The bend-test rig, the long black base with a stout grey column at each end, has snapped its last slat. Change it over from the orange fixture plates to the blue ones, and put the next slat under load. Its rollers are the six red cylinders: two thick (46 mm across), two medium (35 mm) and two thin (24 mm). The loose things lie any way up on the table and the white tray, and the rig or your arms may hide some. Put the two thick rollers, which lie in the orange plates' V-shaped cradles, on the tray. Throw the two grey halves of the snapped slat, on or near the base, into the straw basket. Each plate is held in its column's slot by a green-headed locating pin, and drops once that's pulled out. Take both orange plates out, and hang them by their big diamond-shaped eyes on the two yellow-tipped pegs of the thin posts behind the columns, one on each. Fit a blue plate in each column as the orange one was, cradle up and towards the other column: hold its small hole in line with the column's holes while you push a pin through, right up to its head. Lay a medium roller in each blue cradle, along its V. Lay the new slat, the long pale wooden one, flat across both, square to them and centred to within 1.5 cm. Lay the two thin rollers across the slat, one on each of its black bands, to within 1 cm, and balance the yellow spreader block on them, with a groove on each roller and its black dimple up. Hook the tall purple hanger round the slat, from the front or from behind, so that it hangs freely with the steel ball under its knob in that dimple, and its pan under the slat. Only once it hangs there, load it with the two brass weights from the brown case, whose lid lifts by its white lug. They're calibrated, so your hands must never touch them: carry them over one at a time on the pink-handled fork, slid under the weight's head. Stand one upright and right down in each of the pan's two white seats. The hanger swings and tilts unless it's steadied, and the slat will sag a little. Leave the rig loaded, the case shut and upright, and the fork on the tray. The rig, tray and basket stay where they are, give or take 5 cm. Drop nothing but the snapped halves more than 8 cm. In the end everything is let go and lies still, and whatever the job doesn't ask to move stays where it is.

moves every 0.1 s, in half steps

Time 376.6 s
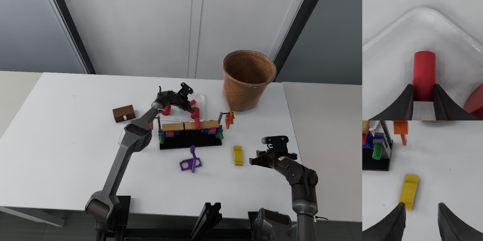C556 R582688340493575565599499512036 L515731432549577542565500424023

R492500496 L502500500500502500477
R490500495 L502500500500500500477
R490500495
R490500497
R490500497
R492500496
R492500496
R490500497
R490500497
R490500495
R492500496
R492500496
R492500496
R490500495
R490500497
R490500497
R492500496
R492500496
R490500495
R490500497
R490500497
R492500496
R492500496
R490500497
R490500497
R490500497
R492500494
R492500496 L498474498
R492500496 L498450498
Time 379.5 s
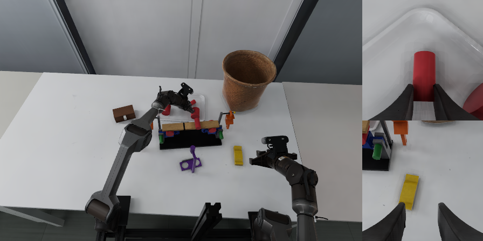C556 R582688340493575565599499512036 L515731432549577541565499424023

R490500497 L493416484498488502490
R490500497 L490390470498476504490
R490500497 L487388453496464504490
R492500496 L487402439496458504490
R492500496 L484424429496454502490
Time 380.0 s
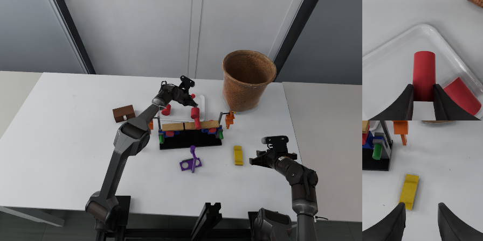C556 R582688340493575565599499512036 L513711424537579548579501439023

R492500496 L480434425498452500490
R490500495 L480444425500454498490
R490500495 L480448425500456498490
R490500497 L485460441502464498490
R490500497 L485468439502466498490
